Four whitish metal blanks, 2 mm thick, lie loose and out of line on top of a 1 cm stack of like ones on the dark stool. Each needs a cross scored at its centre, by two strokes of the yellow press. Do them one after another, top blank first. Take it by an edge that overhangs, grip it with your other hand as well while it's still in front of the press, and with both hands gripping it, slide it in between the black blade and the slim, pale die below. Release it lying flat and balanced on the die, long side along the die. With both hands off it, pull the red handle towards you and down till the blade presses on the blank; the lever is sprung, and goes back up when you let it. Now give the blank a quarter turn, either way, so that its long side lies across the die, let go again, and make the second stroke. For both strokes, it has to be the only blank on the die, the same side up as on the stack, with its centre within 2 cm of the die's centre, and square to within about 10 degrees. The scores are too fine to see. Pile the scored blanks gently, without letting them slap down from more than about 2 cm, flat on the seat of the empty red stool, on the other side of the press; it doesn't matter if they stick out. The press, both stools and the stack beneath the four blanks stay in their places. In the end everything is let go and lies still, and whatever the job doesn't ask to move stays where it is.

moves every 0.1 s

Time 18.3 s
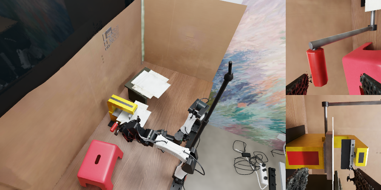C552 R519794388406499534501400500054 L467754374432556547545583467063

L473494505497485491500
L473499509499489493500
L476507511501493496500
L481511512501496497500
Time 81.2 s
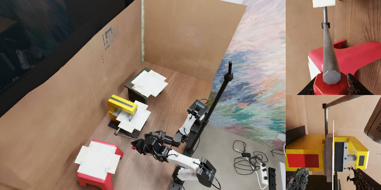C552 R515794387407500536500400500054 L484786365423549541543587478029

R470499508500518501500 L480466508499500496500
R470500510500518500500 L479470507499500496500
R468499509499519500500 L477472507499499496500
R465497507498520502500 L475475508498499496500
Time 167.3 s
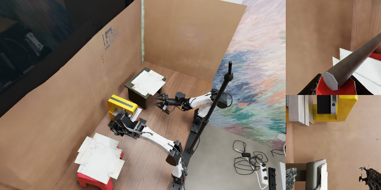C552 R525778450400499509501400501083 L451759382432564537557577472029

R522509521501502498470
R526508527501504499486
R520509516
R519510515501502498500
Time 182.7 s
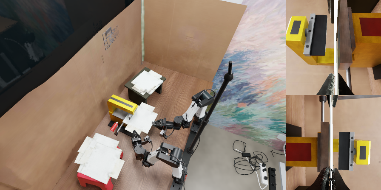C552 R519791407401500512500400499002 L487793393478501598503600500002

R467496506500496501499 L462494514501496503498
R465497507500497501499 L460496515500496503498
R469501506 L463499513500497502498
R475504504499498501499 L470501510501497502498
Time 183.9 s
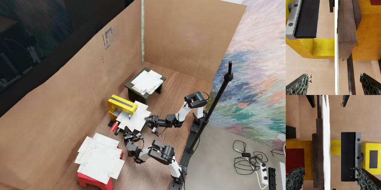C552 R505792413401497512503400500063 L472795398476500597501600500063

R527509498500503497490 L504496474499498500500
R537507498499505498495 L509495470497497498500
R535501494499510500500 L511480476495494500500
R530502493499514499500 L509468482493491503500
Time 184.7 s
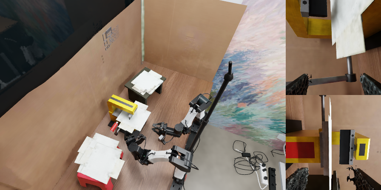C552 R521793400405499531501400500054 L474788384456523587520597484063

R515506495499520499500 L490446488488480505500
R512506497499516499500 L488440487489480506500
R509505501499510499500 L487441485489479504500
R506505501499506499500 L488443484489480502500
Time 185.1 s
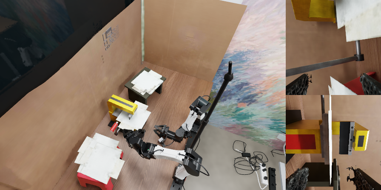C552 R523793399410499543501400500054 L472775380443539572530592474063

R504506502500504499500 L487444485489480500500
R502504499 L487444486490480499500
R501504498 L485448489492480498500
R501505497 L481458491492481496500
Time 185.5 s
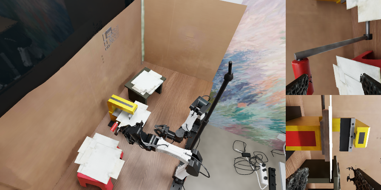C552 R524793399411499546501400500054 L470761376434550556540586469063

R501505498 L476471495493482493500
R501504498 L474476499494483492500
R500502499 L473483506497487494500
L472489510499490497500
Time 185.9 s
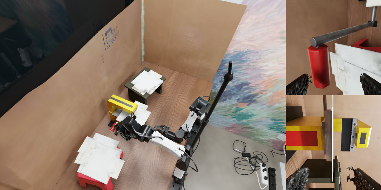C552 R524794399411500546501400500054 L461754375433563538555577469063

L476499512500494498500
L481505512501497499500
L486506511
L488503511
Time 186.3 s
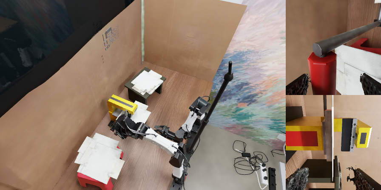C552 R524794399411500546500400500054 L455758377433566535559575471063

L490498510
L492497509501501502465
L493498509501501502465
L492499509501501502484
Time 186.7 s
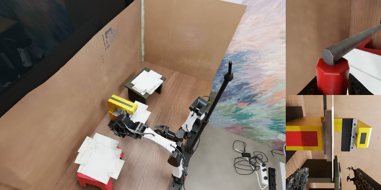C552 R524794399411500546500400500054 L453757379432565535558576472029

L493505508
L493507509
L495505508
L497503507
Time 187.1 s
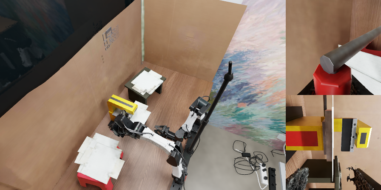C552 R524794399411500546500400500054 L451759379432565535558576472029

L498502506
L498502506
L498502506
L498502506
L499500505
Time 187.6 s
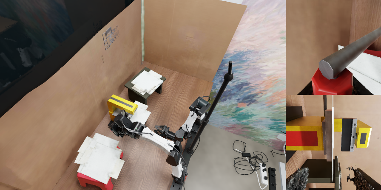C552 R524794399411500546500400500054 L450759380432565535558576472029

L500499504
L501498503
L501498502
L501498501
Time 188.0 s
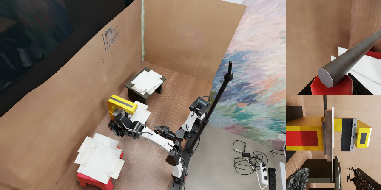C552 R524794399411500546500400500054 L451760381433565535558576471029

L500498500
L500498500
L500498500
L500498500
L500498500
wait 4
L507501496501500501500
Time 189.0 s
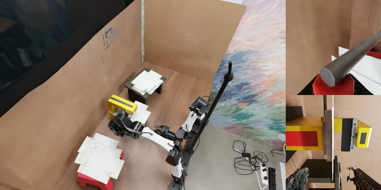C552 R524794399411500546500400500054 L450759381432564536558577472029

L513503493501500502500
L527510486501500502500
L538511480501500503500
L535510481
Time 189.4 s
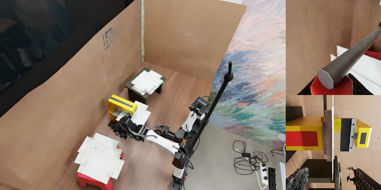C552 R524794399411500546500400500054 L456760378429560538554580474029

L534516482500500501500
L534524482500499502500
L537530481500499501500
L537534481499499500500
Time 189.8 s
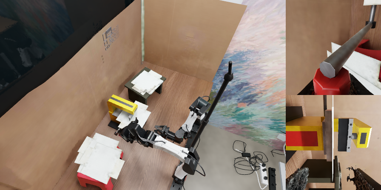C552 R524794399411500546500400500054 L466764373425554539549584476029

L536537482500500500500
L533537483499500500500
L532541484499500499500
L530544485500500500500
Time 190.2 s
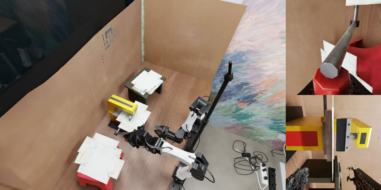C552 R524794399411500546500400500054 L475771368423549541544587479029

L532548484500500500500
L524539488
L522541489499499498500
L520542490500499501500
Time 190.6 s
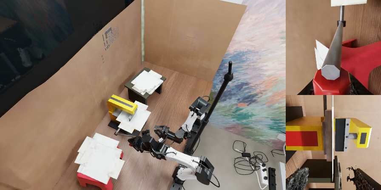C552 R524794399411500546500400500054 L481780365421545542540589481029

L523548488
L521552489499500498500
L518551491
L514541493498500497500
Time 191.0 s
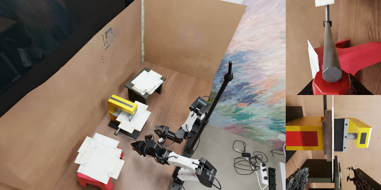C552 R524794399411500546500400500054 L485791363420542542538591482029

L514541493497500496500
L512538494498500497500
L513543493497500495500
L513543493496500494500
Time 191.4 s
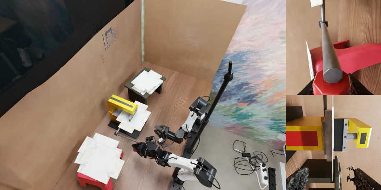C552 R524794399411500546500400500054 L486795363418537543534593484029

L514547492495500492500
L515548492494500490500
L516551491493500489500
L516553491493500488500
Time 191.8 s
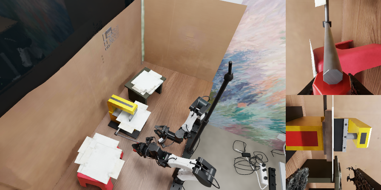C552 R524794399411500546500400500054 L486794363416532544529595487029

L517555491493500488500
L518556490493500488500
L519558490492500487500
L519561490491500485500
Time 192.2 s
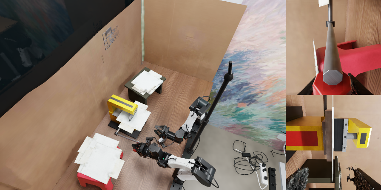C552 R524794399411500546500400500054 L485794363415528544526596489029

L519561490491500484500
L519560490491500484500
L520560489491501484500
L520560489491501483500
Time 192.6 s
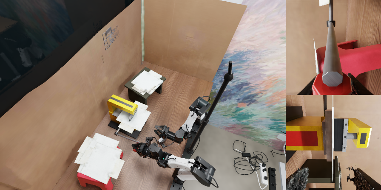C552 R524794399411500546500400500054 L485794363414527544525596489029

L520560490491501483500
L520560490491501483500
L520560490491501483500
L520560489491501483500
L518551490491501483500
L516543492491501483500
L513528493491501484500
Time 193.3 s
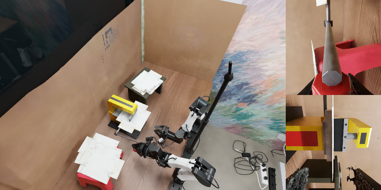C552 R524794399411500546500400500054 L485794363415530544528595487029

L509514495493501485500
L507509496494501488500
L504496499497501492500
L502484501499501495500
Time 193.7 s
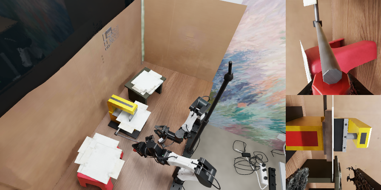C552 R524794399411500546500400500054 L486795363421546540541589479029

R492499499500504500500 L496473503500501496500
R483499497499509500500 L491464506501501497500
R474499494499513501500 L485463509501501497500
R470498494498516502500 L482469509500501495500
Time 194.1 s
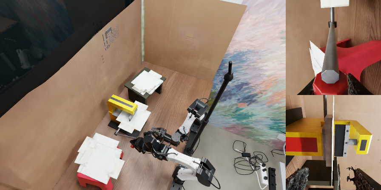C552 R517794394414500551499400498054 L482782366422548540543587477029

R470499496498516502500 L481474508499500494500
R470498497497515502500 L478475509499500494500
R469497498497514503500 L475476510499500494500
R472497499496512505500 L477481509500500495500
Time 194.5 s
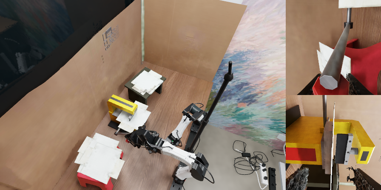C552 R505794391421501561498400498054 L474771370425553539547585475029

R473499509497509504500 L476483509500500495500
R472501519499507502500 L475483510499500494500
R480501518500505501500 L481489506499500495500
R485501514500503500480 L478490507500500495500
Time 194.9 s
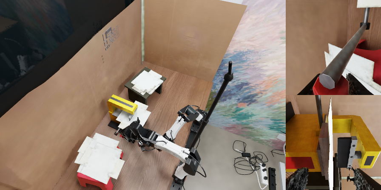C552 R497793396427499568501400501049 L467764374427556538550583474029

R488501510501501499480 L475491509499500493500
R489501507500500500490 L472491510499500494500
R492502505500499499465 L471494510499500494500
R495502504500500500466 L470495511499500494500
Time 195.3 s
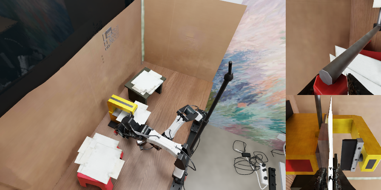C552 R495794398427500569500400500006 L457759379430561537554579472029

R497501501500499500490 L473497509499500495500
R498500501 L479500506500500496500
R500500499500494501500 L489503501500500496500
R503499497500489501500 L494503498
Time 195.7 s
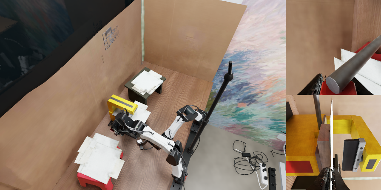C552 R495794398426499567502400501002 L451758383432563536556577470029

R509501498502481499499 L497503496
R514498500500475499499 L498503495
R517498502501472499499 L498503495
R518497503500470500499 L498504495
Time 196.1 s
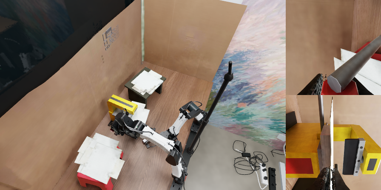C552 R500794400413499550501400500002 L451758383432564536556577471029

R519498504501469500499 L498503496
R519498505501469500499 L499503498
R519498505501469500499 L500503499
R519498505501468500499
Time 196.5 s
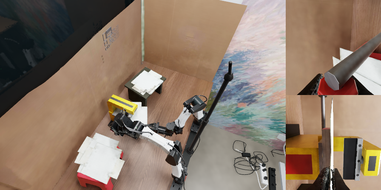C552 R507794405403499524501400500002 L451759382433564536557577471029

R519498505501467500499
R520498504501467500499
R520499504501467500499
R521499503501466500499
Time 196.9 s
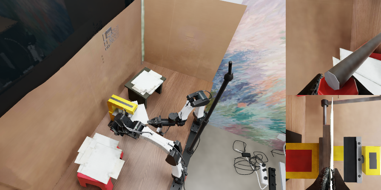C552 R511794412400500498500400500002 L451759382433564536557577471029

R520499502501466501499
R521500500501465501499
R520500499501465500499
R520499500501465500499
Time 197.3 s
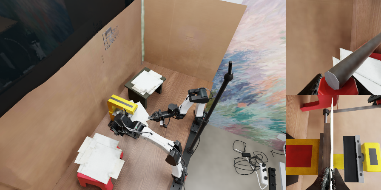C552 R514794420404500472500400500002 L451759382433564536557577471029

R518499503501466500499
R514499505501467500499
R508499507501467500499
R507499505501469501499
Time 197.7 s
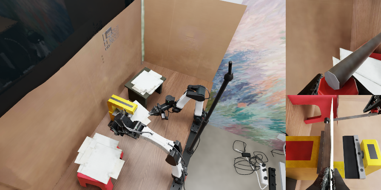C552 R515794428412500453500400501002 L451759382433564536557577471029

R508499499501474501499
R508499497501477501499
R507499497501479501499
R507499497501481501499
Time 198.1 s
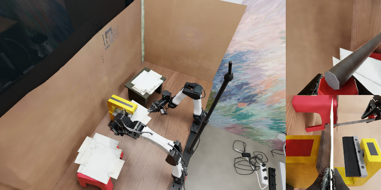C552 R513794434422500437500400501002 L451759382433564536557577471029

R508499495501483501499
R509499492501485501499
R508499493501487501499
R506499495501489501499
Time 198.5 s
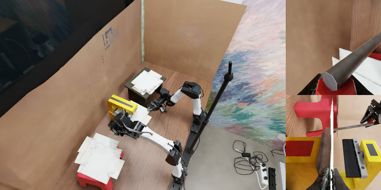C552 R513794435427500431499400500002 L451759382433565536558576471029

R504499497501490501499
R503499497501490501499
R505499495500492502499
R506499494500493502499
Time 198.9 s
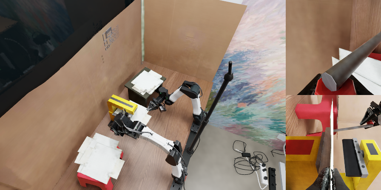C552 R512794437430500428500400500002 L451759382433565536558576471029

R507499493500494501499
R506498493500494500499
R506498493500494500499
R507498493500494501499
